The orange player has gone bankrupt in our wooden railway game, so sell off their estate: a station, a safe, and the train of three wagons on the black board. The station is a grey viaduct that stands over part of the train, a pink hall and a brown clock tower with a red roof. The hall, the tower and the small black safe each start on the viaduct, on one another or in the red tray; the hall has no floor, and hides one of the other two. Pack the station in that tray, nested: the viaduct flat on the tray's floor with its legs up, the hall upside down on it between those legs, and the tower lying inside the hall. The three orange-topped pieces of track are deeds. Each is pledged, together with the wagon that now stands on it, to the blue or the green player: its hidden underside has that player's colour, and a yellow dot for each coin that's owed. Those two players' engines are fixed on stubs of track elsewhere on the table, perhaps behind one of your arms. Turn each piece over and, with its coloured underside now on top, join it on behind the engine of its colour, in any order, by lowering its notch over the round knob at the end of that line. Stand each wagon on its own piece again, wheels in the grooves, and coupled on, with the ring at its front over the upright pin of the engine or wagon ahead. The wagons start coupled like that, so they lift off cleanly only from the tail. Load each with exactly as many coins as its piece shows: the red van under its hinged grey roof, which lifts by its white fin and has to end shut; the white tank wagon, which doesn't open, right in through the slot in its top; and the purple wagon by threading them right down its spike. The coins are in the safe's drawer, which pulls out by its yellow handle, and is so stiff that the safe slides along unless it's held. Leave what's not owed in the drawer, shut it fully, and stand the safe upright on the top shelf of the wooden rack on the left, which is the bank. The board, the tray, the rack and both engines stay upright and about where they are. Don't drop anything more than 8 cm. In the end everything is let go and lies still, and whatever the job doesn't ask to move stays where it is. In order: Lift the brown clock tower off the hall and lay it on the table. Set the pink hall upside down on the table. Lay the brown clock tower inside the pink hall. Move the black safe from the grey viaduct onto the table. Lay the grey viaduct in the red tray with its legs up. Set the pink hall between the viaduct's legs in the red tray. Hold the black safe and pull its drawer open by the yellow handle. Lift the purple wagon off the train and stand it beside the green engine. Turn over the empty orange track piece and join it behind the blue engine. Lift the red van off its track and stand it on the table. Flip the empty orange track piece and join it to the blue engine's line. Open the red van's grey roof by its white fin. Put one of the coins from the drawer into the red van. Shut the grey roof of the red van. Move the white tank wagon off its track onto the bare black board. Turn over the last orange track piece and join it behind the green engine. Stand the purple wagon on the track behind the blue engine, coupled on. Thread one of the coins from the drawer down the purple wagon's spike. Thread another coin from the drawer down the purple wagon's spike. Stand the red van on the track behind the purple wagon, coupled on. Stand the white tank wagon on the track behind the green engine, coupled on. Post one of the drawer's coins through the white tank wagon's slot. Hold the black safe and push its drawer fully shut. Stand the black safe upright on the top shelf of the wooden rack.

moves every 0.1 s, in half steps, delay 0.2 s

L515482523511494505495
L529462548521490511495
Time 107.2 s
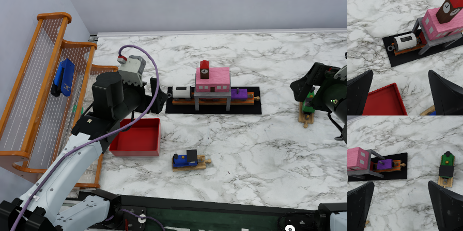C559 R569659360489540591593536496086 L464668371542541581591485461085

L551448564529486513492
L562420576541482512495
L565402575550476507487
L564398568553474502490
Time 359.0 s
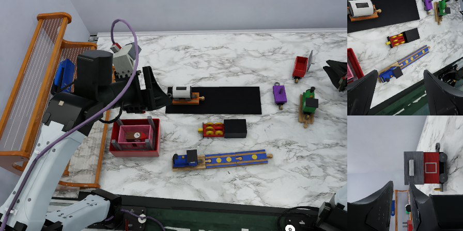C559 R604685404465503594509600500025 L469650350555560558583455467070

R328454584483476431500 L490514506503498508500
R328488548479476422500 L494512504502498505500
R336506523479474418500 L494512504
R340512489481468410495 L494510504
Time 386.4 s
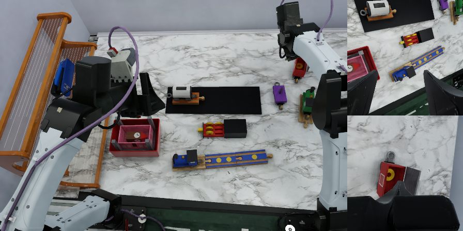C559 R588695418546570554585448494000 L467653351550562560586461468070

R499510493
R499512493
R499512493
R499512493
R499512493
R499512493
R499512493
R499512493
R499510493
R499510493
R500508496
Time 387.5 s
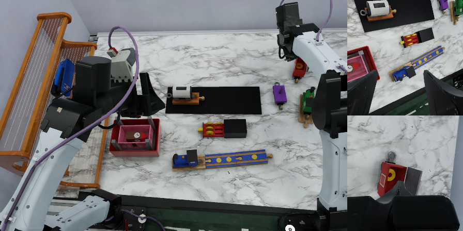C559 R588695418546570554585448494000 L467653351550562560586461468070

R500504496
R500504496
R500504496
R500504496
hold
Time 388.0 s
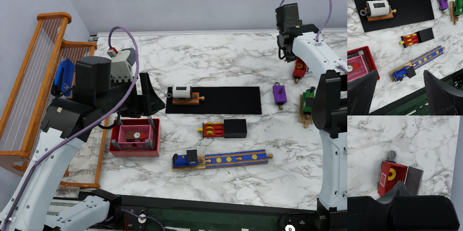C559 R588696418546570554585448494000 L467653351550562560586461468070

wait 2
R499480497
R502458496498500499500
R512468490494500499500
R520478488492502498500
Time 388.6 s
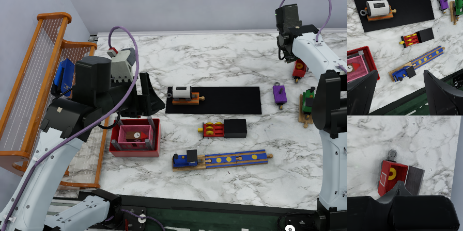C559 R588696417546571553585448495000 L467653351550562560586461468070

R524496483490502497500
R515504488492502498500
R504506497498500499500
R499506502502500501500
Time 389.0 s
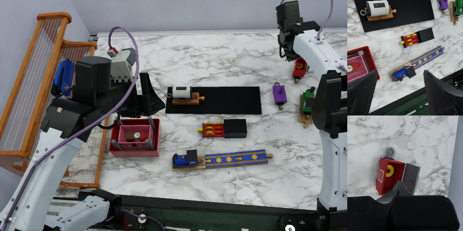C559 R589694417547572552585448495000 L467653351550562560586461468070

R498508504
R500510504
R495510506504500502500
R495512506
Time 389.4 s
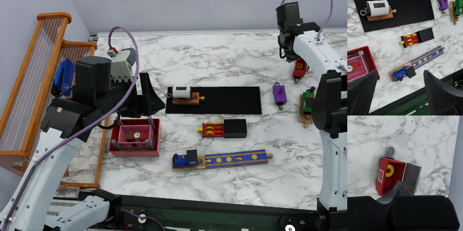C559 R589695417547572552585448495000 L467653351550562560586461468070

R494512504
R495508502
R496504503
R498502504
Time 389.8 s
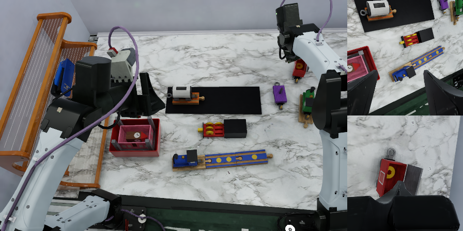C559 R589696417547571553585448495000 L467653351550562560586461468070

hold
hold
hold
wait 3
R498498504
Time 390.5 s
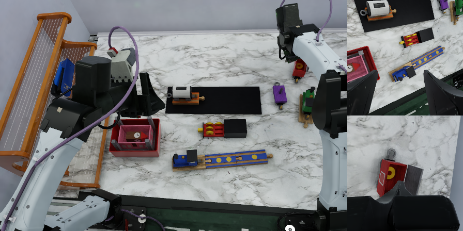C559 R589696417547571553585448495000 L467653351550562560586461468070

R499494502
R499492502
R499492502
R499492502
R499492502
R499492502
R505472498
R512454495498502499500
R512466495
